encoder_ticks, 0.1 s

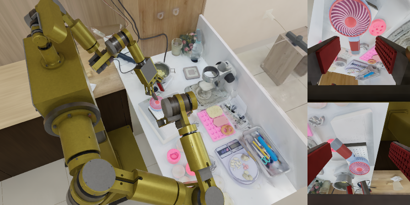R joints -31 65 -161 119 68 -89 -3, 371 -168 218, 0 31 -95, -100 0 0, 82. L joints -115 -110 156 -115 -8 116 158, 385 6 204, 28 -37 -89, 81 59 1, 54. Camera 103 -609 1178, 21 50 -84, 92 -38 0
1692,2791,219,3406,2823,1034,2009,82,739,797,3826,735,1957,3370,3848,54

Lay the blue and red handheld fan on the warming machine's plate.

1692,2791,219,3406,2823,1034,2009,83,743,784,3810,723,1954,3400,3864,55
